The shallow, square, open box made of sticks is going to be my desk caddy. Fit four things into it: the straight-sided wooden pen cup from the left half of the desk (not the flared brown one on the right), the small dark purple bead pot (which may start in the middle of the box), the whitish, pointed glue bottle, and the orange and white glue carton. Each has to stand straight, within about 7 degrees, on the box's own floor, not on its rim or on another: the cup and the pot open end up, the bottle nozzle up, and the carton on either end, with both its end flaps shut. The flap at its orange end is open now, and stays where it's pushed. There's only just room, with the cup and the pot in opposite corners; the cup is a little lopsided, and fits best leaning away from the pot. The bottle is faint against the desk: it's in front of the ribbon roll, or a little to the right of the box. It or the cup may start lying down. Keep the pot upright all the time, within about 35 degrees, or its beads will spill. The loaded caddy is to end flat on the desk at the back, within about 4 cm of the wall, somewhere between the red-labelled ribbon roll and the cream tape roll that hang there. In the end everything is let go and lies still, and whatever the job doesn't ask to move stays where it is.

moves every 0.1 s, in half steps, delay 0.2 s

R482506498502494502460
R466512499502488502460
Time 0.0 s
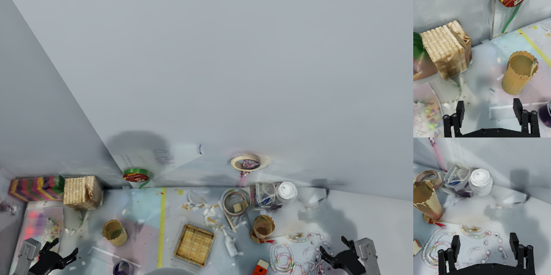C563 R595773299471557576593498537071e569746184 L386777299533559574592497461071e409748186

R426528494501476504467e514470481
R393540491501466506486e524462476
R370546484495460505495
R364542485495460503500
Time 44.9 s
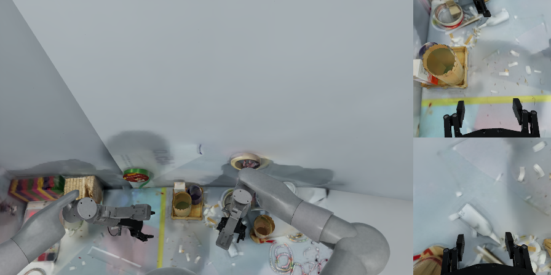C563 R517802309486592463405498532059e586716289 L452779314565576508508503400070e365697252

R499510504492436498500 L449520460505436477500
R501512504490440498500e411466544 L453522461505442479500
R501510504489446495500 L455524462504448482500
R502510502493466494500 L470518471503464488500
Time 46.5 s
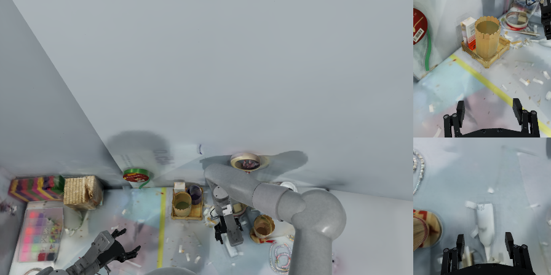C563 R518807309516587453406499466059e560706303 L437784304559555559571500429070e364695215

R499542475e483508502
R501536476e483498504
R507524487
R504514493
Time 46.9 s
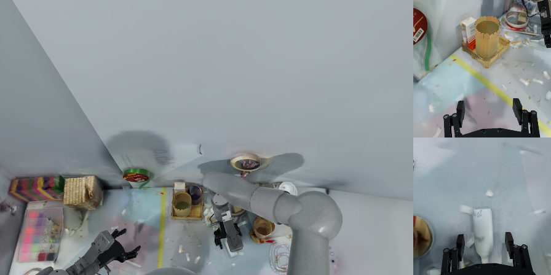C563 R518814306516587454407498464059e559709303 L437784304559555559571500429070e364695215

R502510490
R501508494500498500460e489492504
R501506496500500500460e489490504
R502500500500498498460
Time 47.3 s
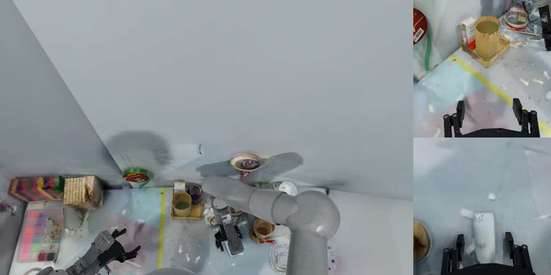C563 R518817304517587454407499463054e558709303 L437784304559555559571500429070e364695215

R500500500500500500471
R498500500500500500473
R500500500500500500473
R500500500500500500473
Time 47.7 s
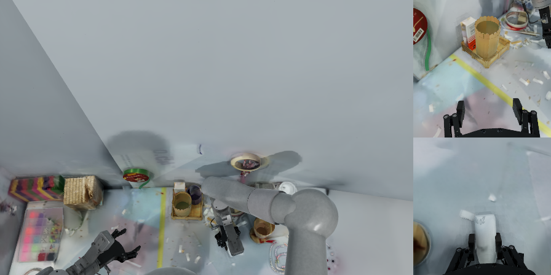C563 R519817304518587454407499463028e556708303 L437784304559555559571500429070e364695215

R500486500
R500470500500502500490
R495466497500522500490
R489470494500542500490
R488478491500558498490
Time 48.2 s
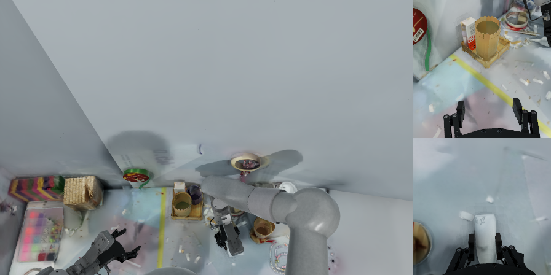C563 R518814303516587453406499466028e558705303 L437784304559555559571500429070e364695215

R484482490500566498490
R484486488500568500490
R485488486500568502490e580500470
R486492487500568502490e583510465
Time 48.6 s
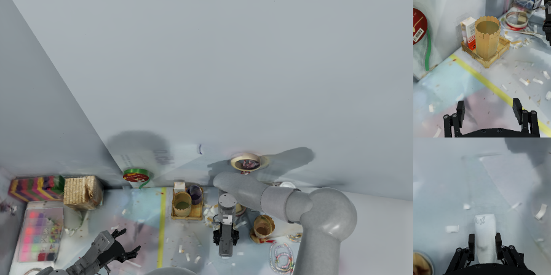C563 R513810301496587451400499507028e566701301 L437784304559555559571500429070e364695215

R483494484498568502490
R483498484498568502490
R483500484500568502490
R485502484498568500490e571522448
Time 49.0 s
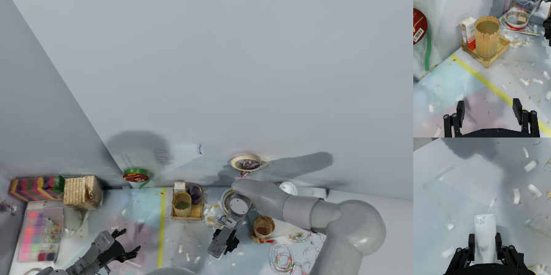C563 R509808299472587459416499554028e581701295 L437784304559555559571500429070e364695215

R483502482498566500490e565532445
R482506480498568502490
R484508480498568502490
R488512481498566502490
